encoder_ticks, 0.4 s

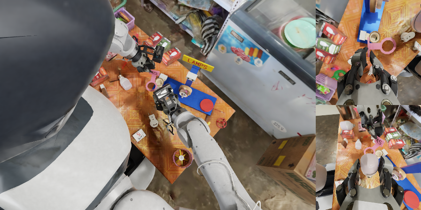R joints -13 -32 -16 -117 -33 -10 2, 323 0 209, 19 89 -41, 98 -21 0, 56. L joints -25 -42 46 -116 1 7 -23, 382 125 179, 28 -41 -87, -84 -55 -1, 5. Camera 128 -177 925, 20 19 -96, 71 -71 1
1898,1686,1870,714,1674,1937,2069,56,1761,1571,2571,723,2061,2123,1784,5

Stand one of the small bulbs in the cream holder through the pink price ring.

1825,1630,1919,786,1659,1961,1960,49,1787,1568,2544,709,1996,2241,1786,0
